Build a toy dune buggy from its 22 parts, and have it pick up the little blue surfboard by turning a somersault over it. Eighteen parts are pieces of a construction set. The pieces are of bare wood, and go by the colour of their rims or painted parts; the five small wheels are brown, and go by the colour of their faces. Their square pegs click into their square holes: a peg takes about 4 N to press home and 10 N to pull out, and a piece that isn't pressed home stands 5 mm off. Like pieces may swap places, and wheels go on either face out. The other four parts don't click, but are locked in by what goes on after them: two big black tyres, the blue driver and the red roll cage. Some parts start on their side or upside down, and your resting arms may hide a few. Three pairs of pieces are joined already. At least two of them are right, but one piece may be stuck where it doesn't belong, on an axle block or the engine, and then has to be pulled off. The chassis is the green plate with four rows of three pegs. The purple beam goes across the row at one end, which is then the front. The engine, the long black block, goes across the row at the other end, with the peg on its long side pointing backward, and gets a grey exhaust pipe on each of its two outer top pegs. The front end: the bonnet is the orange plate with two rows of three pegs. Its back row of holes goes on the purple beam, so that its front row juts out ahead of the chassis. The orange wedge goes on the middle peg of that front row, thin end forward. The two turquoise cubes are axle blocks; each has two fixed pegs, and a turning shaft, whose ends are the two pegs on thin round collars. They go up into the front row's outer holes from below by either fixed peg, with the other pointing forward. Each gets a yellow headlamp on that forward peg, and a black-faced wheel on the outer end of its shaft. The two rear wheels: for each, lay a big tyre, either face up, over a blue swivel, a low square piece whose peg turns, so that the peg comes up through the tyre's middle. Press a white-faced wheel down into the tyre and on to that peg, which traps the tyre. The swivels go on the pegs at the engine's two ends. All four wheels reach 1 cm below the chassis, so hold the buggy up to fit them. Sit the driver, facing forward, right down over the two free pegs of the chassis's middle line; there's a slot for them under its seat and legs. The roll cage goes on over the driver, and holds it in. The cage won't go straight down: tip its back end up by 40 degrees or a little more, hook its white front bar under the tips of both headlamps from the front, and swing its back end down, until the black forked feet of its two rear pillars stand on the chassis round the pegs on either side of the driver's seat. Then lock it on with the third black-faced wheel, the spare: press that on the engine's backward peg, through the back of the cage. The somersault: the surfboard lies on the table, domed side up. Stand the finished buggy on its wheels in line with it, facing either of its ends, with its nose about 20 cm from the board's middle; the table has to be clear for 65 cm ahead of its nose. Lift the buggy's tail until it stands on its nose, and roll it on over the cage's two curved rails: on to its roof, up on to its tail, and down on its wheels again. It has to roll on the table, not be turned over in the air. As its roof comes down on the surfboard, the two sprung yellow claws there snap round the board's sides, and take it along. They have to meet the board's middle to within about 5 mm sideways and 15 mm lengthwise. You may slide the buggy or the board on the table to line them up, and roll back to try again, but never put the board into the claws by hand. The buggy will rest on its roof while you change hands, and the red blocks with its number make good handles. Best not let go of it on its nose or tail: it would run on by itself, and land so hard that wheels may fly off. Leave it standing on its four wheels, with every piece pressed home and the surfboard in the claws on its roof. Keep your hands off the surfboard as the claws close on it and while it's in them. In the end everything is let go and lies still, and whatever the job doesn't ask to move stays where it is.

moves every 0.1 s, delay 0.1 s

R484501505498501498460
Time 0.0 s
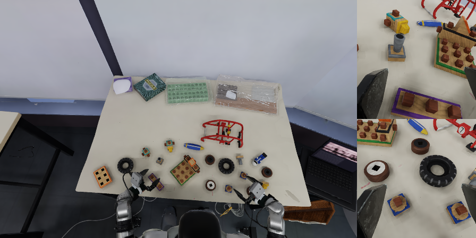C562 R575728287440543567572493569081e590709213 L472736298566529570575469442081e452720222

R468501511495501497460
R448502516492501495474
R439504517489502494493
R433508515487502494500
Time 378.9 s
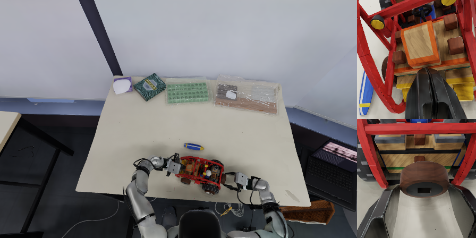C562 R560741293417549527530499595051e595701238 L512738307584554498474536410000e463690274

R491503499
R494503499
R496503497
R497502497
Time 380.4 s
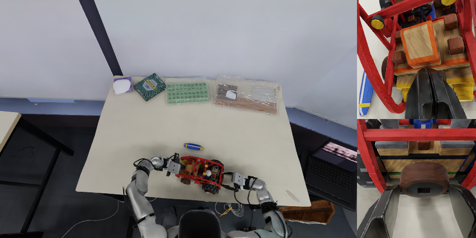C562 R557742293417549526529499596051e595701239 L512738307584554498474536410000e463690274

R498500500
R498500501
R498500501497500501490
R498500500493500502490
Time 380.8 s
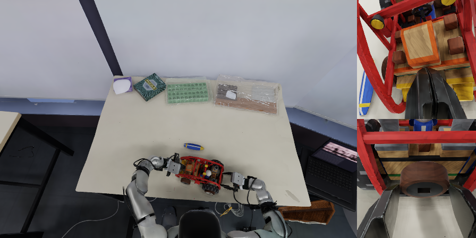C562 R556742293417549526529499596051e595701239 L512738307584554498474536410000e463690274

R498499501501500500490
R499499501511501498490
R498499501506500499490
R499498501495499501490
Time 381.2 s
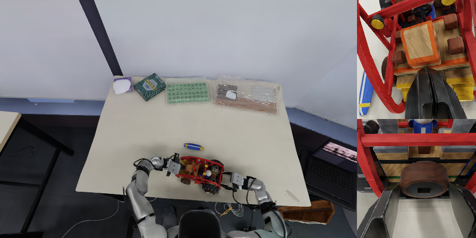C562 R556742293417548528530496595051e595702239 L512738307584554498475536410000e463690274

R498500501494499501490
R498499501499501501490
hold
hold
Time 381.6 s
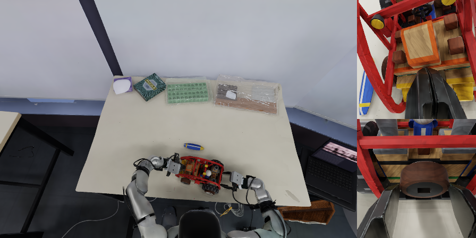C562 R555742293417549526529499596051e595701239 L512738307584554498475536410000e463690274

hold
hold
R495498501501500501490 L503499498500502499500
R490497502502499502490 L506497496500503498500
R488495502503498503490 L509496495500503497500
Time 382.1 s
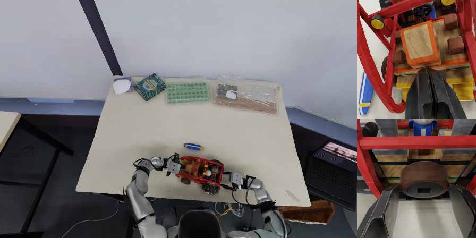C562 R555742293417549526529499596051e595701239 L512738307584554498474536410000e463690274

R488494501503497504490 L512494494500504496500
R488492501503497504490 L514493493501505495500
R487491502504497505490 L516492493501506495500
R487491502504497505490 L515493493501505495500
R487491502504497505490 L515493493501505495500
R491493501503498503490 L511495494500504496500
